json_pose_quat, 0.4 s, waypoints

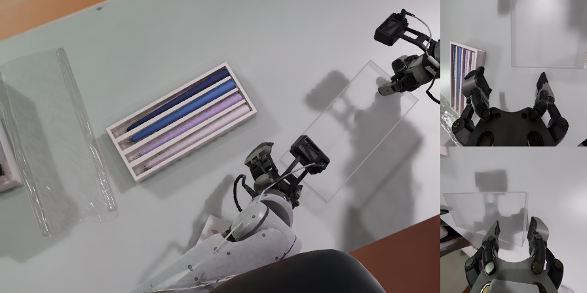R 470 -414 45, 12 48 -87, 47 -80 -38, 61. L 368 -142 49, 53 -34 -77, -81 -48 -34, 100. Camera 192 33 1288, 20 -6 -98, -29 -96 0
{"right": {"position": [0.470, -0.414, 0.045], "rotation": [0.227, -0.941, -0.223, -0.116], "gripper": 0.061}, "left": {"position": [0.368, -0.142, 0.049], "rotation": [0.002, -0.792, 0.509, -0.336], "gripper": 0.100}}

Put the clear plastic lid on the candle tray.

{"right": {"position": [0.467, -0.411, 0.032], "rotation": [0.227, -0.941, -0.223, -0.113], "gripper": 0.060}, "left": {"position": [0.369, -0.145, 0.034], "rotation": [0.002, -0.793, 0.511, -0.332]}}
